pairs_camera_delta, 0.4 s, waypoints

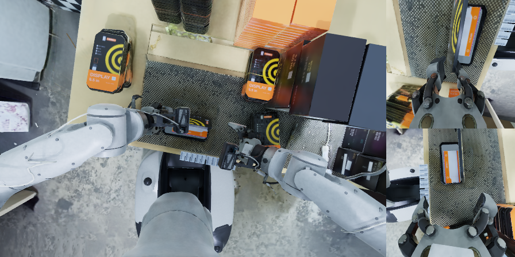R 103 37 639, -67 -30 68, 25 -95 -17, 111. L -83 -36 638, 41 -17 90, -6 98 21, 21. Camera 717, 0 11 -99

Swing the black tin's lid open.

R: position x=+0 y=+0 z=+0 rotation rx=+0.0 ry=+0.1 rz=+0.1 grip=+1 | L: position x=+6 y=-31 z=+11 rotation rx=-10.3 ry=-2.0 rz=-0.9 grip=-1
